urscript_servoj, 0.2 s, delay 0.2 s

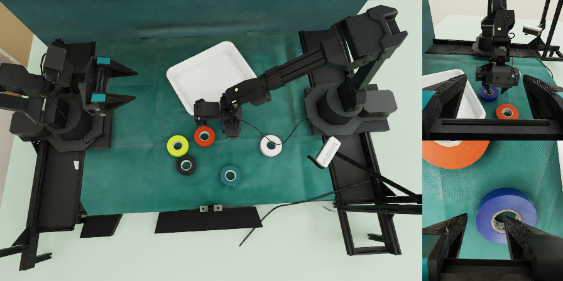R joints 5 19 20 0 52 4, -32 -87 30, 0 -1 -100, 100 1 0, 43. L joints -2 -55 70 -2 -15 -1, -5 184 287, -2 -100 -2, -100 2 6, 67. Camera -315 -11 807, 28 -1 -96, -6 -100 -1
servoj([0.0849, 0.3252, 0.3415, 0.0005, 0.9130, 0.0746]) # right
rq_move(93) # right
servoj([-0.0336, -0.9579, 1.2301, -0.0319, -0.2600, -0.0190]) # left
rq_move(0) # left

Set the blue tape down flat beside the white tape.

servoj([0.0826, 0.3479, 0.3475, 0.0029, 0.8997, 0.0706]) # right
rq_move(96) # right
